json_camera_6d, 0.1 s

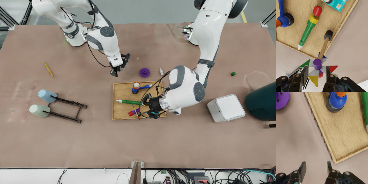R -151 -139 950, 0 45 89, -32 85 -43, 43. L 32 99 746, -56 29 78, 39 92 -6, 36. Camera 933, -2 -34 -94
{"right": {"position": [-0.151, -0.139, 0.950], "rotation": [0.948, 0.283, -0.146, -0.318, 0.845, -0.429], "gripper": 0.043}, "left": {"position": [0.032, 0.099, 0.746], "rotation": [0.730, -0.271, 0.627, 0.394, 0.917, -0.062], "gripper": 0.036}}

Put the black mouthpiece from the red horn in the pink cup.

{"right": {"position": [-0.155, -0.153, 0.947], "rotation": [0.990, 0.127, -0.056, -0.138, 0.937, -0.321], "gripper": 0.042}, "left": {"position": [0.042, 0.087, 0.743], "rotation": [0.747, -0.272, 0.607, 0.393, 0.917, -0.073], "gripper": 0.036}}
